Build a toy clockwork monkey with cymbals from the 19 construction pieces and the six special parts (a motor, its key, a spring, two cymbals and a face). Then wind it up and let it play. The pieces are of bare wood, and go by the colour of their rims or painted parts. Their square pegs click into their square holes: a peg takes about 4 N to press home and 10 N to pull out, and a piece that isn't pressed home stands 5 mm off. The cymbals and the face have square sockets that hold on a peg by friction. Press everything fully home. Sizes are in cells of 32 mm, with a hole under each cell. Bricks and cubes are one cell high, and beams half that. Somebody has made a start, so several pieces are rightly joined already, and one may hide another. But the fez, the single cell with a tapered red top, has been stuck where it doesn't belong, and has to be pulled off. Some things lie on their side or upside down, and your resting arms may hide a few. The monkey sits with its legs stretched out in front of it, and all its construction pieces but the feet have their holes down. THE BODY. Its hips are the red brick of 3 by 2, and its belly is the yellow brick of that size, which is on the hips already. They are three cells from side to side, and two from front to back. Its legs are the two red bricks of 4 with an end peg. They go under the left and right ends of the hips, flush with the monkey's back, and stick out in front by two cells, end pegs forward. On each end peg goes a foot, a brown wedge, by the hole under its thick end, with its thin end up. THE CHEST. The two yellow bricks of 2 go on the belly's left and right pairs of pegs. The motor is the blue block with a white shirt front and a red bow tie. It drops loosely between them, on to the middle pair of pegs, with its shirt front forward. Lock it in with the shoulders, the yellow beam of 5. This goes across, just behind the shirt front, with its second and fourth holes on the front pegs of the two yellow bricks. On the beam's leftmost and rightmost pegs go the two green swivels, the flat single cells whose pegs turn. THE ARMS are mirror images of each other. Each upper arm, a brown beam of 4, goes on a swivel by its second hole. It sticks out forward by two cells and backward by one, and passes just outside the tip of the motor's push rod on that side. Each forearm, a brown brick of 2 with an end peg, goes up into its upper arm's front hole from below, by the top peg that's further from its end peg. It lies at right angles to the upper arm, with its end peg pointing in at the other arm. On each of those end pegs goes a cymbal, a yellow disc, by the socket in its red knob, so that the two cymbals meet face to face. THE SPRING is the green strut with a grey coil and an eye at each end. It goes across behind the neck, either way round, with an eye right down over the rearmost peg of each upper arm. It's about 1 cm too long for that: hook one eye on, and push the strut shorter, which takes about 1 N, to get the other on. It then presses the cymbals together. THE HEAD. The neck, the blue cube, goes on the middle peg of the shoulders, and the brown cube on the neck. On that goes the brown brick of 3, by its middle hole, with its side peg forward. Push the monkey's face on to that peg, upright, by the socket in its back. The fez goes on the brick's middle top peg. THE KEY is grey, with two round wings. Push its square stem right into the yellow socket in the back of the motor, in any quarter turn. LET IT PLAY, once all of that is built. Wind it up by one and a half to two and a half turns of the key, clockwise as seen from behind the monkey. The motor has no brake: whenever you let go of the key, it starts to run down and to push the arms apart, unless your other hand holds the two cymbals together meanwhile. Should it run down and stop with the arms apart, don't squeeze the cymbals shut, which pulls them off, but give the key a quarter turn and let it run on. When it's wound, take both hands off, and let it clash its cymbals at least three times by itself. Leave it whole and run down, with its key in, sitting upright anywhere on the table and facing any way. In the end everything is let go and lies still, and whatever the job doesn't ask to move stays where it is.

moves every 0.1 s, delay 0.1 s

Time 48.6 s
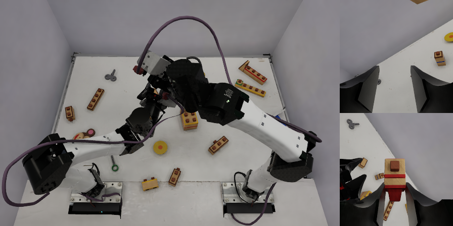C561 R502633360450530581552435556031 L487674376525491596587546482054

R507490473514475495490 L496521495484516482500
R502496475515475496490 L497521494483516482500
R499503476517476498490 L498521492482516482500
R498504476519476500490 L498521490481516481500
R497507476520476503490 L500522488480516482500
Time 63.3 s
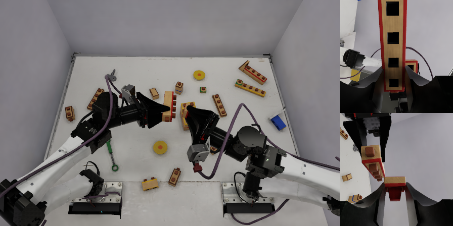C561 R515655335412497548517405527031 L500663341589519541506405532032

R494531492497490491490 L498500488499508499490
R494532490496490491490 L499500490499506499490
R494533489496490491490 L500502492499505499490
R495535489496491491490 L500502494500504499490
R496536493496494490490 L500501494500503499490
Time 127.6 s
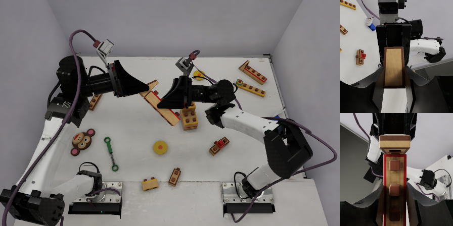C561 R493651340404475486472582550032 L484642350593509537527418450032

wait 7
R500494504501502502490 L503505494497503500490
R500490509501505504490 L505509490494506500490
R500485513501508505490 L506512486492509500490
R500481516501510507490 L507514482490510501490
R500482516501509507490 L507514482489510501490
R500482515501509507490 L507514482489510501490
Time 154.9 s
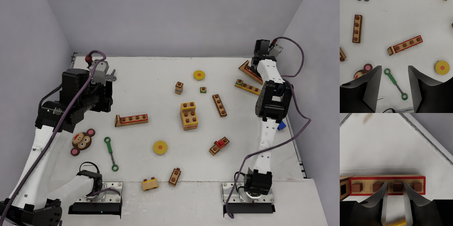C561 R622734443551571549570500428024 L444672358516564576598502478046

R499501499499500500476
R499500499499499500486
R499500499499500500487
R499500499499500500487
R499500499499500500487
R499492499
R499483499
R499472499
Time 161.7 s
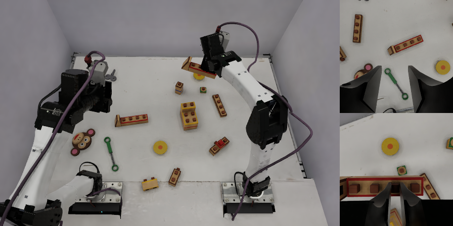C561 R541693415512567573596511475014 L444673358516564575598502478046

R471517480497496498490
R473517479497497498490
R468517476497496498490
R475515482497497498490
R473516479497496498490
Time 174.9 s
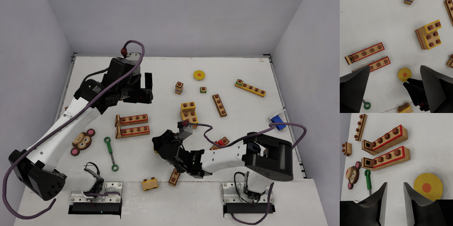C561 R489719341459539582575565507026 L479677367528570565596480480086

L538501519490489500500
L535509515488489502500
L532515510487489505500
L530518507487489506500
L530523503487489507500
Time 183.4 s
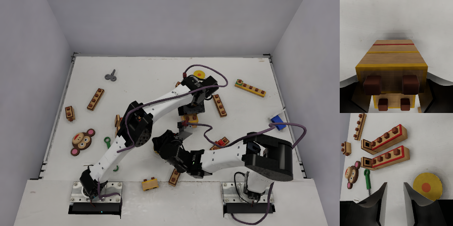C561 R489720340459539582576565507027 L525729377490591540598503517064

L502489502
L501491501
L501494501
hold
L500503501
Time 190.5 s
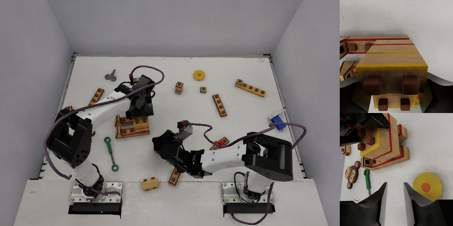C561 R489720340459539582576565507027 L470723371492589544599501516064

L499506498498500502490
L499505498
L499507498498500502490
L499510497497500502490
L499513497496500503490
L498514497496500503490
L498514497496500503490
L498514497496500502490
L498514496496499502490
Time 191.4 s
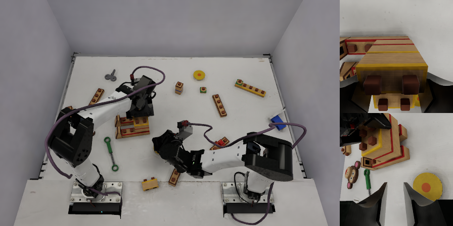C561 R489720340459539582576565507027 L470724371491589544599502515064

L498514496496499502490
L498514496495499502490
L498514496495499502490
L498514496495499502490
L498514495495499502490
L498514495496499502490
L498514495496499502490
L498514495495499502490
L498514495495499502490
L498514495495499502490
L498514495495499502490
L498514495496499502490
L497510496496499502490
L497506497497499501490
L497501497
L497497498499499500490
L497493498
L497489499500499499490
L497490499
L498491499
L498493498
L498495498
L498494499
L498494498
L498494498
L499494498
L498495498
L499495498
L499495498
L499495498
L499495499
L500495501
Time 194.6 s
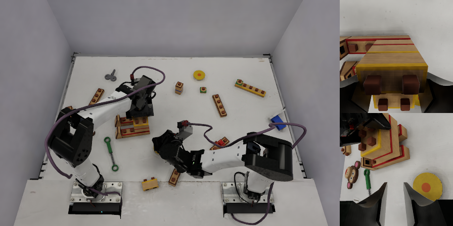C561 R489720340459539582576565507027 L470723370491590543599503515064

L501497502
L502498502
L502499502
L502499502
L502499502
L502499502
L502499502
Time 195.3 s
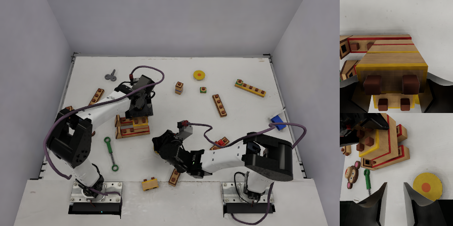C561 R489720340459539582576565507027 L470723370491590543599502516064

L502499502
L502498502
L501499502
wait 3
L502501500
L503501500501499499490
L503501500
L503501500
L502501500
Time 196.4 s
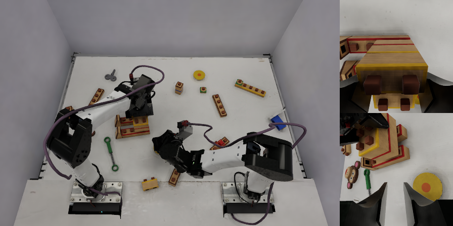C561 R489720340459539582576565507027 L470722371492590544599501516064

hold
L499501500
L496500500
L498501499
L500502498
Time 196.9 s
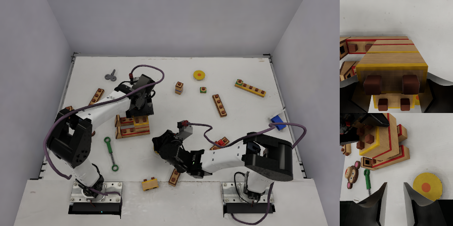C561 R489720340459539582576565507027 L470722371492589544599500517064

L501503498
L500503498
L499502498
L499503498
L499503498
L499503498
L499503498
L499503498
L499503498
L499503497
L499503498
L499502498
L499501498
hold
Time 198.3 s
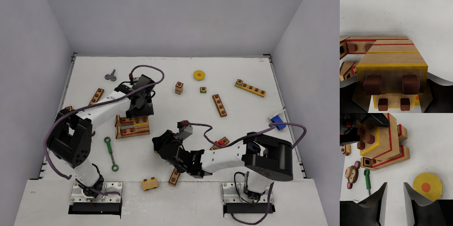C561 R489720340459539582576565507027 L470723371492589544599500517064

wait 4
L500501500499500501490
L499503500
L499504500
L499505500498500502490
L499507499498500502490
L499508499497500502490
L498511499496500503490
L498514498496500503490
L498516498495500504490
L498515498495500504490
L498513498496500503490
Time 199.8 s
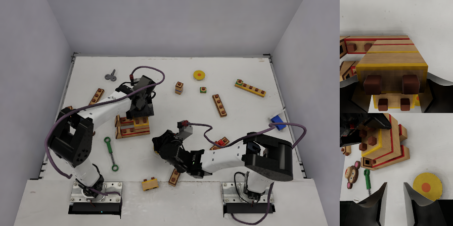C561 R489720340459539582576565507027 L470724371492590543599501517064

L498513498496500503490
L498513498496500503490
L498513498496500503490
L498513498496500503490
L498513498496500503490
L498513498496500503490
L497513498496500502490
L497513498496500502490
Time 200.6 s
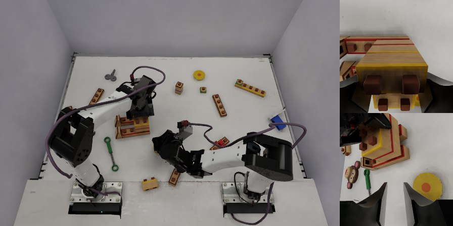C561 R489720340459539582576565507027 L470724371491590543599502517064

L497513498496500502490
L497513498496500502490
L497513498496500502490
L497513498496500502490
L497513498496499502490
L497513498496499502490
L497509497497500502490
L496504496498500502490
L492506495497500504490
L488507493496499505490
L485508491495499507490
L482509489494499508490
L482509489494499508490
L480510488494499509490
L479511486493499510490
L482513485492500509490
L484514485492500508490
L484514485492500508490
L485515485492500507490
L486516485492500507490
L486515485492500507490
L486516485492500507490
L486515485492500507490
L486515485492500507490
L486515485492500507490
L486515485492500507490
L486515485492500507490
L486515485492500507490
L486515485492500507490
L486515485492500507490
L486515485492500507490
L486515485492500507490
L486515485492500507490
L500500500500500500490
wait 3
L500499499
L500497499
L499496500
L498496501498500500490
L497496501
L497495501497500500490
L499495500496501499490
L499495500496501499490
L498495500496501498490
L498495500496501498490
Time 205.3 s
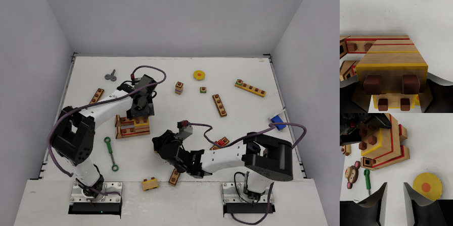C561 R489720340459539582576565507027 L470724371490591541599504517064

L500495501497501497490
L501496501
L503496502
L504496504
L504496504
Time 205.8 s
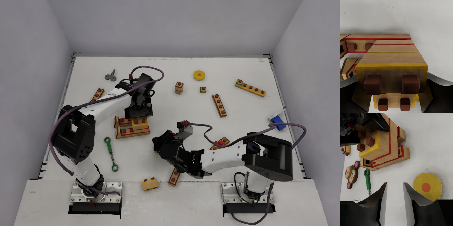C561 R489720340459539582576565507027 L469724370491592537599503516064

L504495504
L504495504
L504496504
L504496504
L504496504
L504496504
L503496504
L503496504
L503496504
L503496504
L505496504
L507496505
L508496505
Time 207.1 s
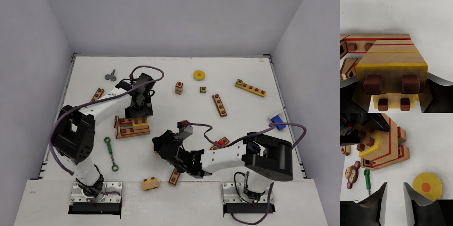C561 R489720340459539582576565507027 L469724370492592537599503516064

L507498505502499498490
L507501504
L507503503500498498490
L505503504
L503503504
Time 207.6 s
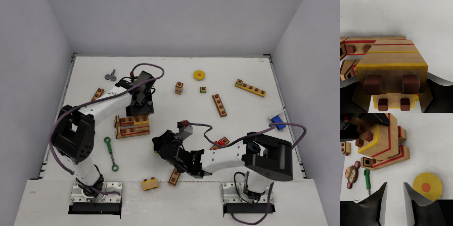C561 R489720340459539582576565507027 L471722372494592538599500515064

L501503503
L499503504
L499503503
L498503504
L498503504
L498503504
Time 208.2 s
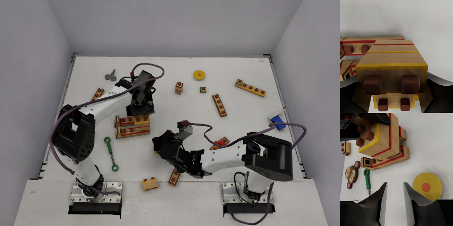C561 R489720340459539582576565507027 L471722372494592538599500516064

L499503503
L499503503
L499503503
L499503502
L499503501
L499502500
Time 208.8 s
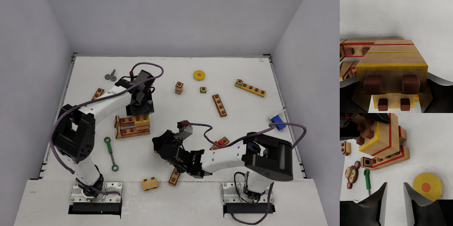C561 R489720340459539582576565507027 L471723373495592539599499516064

L499502499
L499502498
L499501498
L499501498
L499502498
L499501498
L499501498
L497501496
L496501495
L495500493499499501490
L495497493
L495496492499499501490
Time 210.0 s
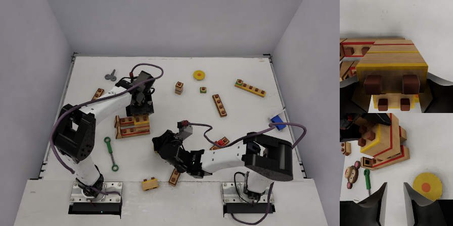C561 R489720340459539582576565507027 L471724372494592538599499517064

L494496491
L494496491
L494498491
L494498491498500502490
L495499491497500502490
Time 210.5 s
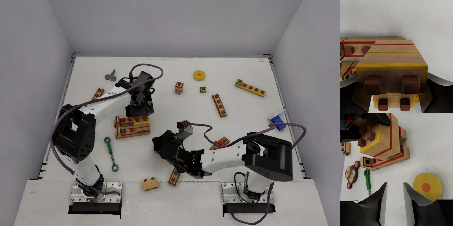C561 R489720340459539582576565507027 L470724372494592538598499517064

L495499491497500502490
L495499492
L495499492
L495499492
L495499492
L495499492
L496499493
L497499494
L499499497
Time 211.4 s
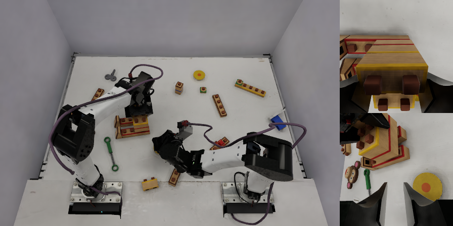C561 R489720340459539582576565507027 L469724370492593536598502518064

hold
L502498502
L502498504502501498490
L502498504503500498490
L502498504502500498490
L503498504502500498490
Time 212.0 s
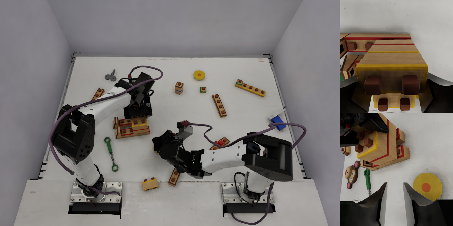C561 R489720340459539582576565507027 L468724369491594534598503518064

L503498505
L503498505
L504498506
L505498507
L505499508
L506499509
L505499509
L505498509
L505499509
L505499508
L505499508
L505499508
L505499507
L503501504
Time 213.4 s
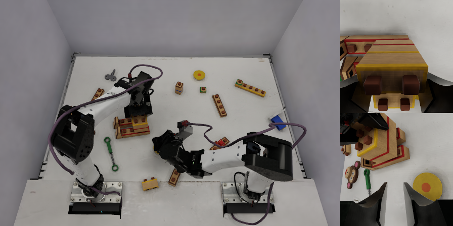C561 R489720340459539582576565507027 L469723371492593536598501518064

L500504500
L498504497
L498503497
L498501497
L498501497
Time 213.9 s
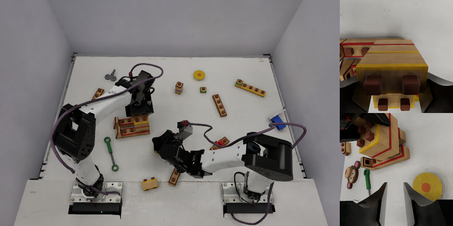C561 R489720340459539582576565507027 L470723372493593536598500518064

L498501497
L498501497
L498501497
L498501497
L498501497
R492500503500500497500 L498492497
R485500507499499494500 L499483498
R472499513497498488500 L493475506500498501490
R462498516495496483500 L489468517502495500490
R473500514496496484500 L489474517502495500490
R481506511495495482500 L481484521501493500490
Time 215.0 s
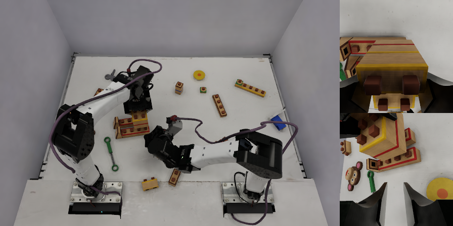C561 R476716345460544581580560507027 L468715375492593537598500522064

R489513509493494479500 L475494522498491501490
R485512510493494479500 L472497525498490502490
R483507512492494480500 L469496529499489501490
R487507511492494480500 L469494529500490501490
R491508509492494480500 L471493527501491501490
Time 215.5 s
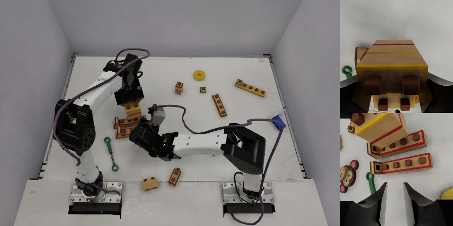C561 R468717349465554576588547508027 L458714384487593534594501534064

R495509509491494480500 L468494527500491501490
R499509508490494479500 L466495525500490501490
R501508508490494480500 L467495523500491501490
R503506508489494479500 L465496522500490500490
R508507506489493478500 L465496520500491500490
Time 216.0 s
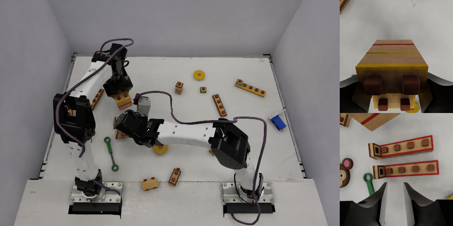C561 R461716354472567569595530510027 L444713395481593531587501549064

R510507504490494480500 L472496516500493500490
R516508502488493479500 L476497513500494500490
R520508501486494478500 L481497510500496500490
R518507500488495481500 L487497508
R522510500488495482500 L494497505
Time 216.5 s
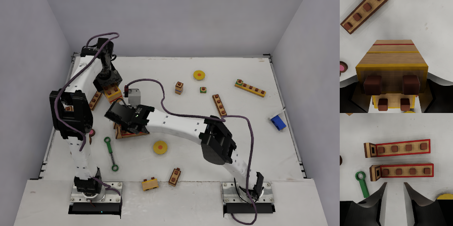C561 R460715357481578560598514513027 L433713400478593529582501558064

R527515497487495481500 L498497503
R522513497489495485500 L501497502
R518513499492497489500 L502497503
R516513498495498492500 L502497503
R510512499497498495500 L501497503
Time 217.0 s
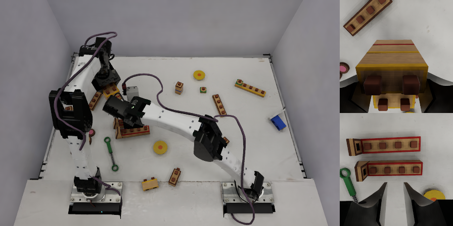C561 R464719358489585552599503516027 L432713400478593529582501558064

R507513500497499496500 L501498502
R507515501498499497500
R505514503
R505514503
R504506504
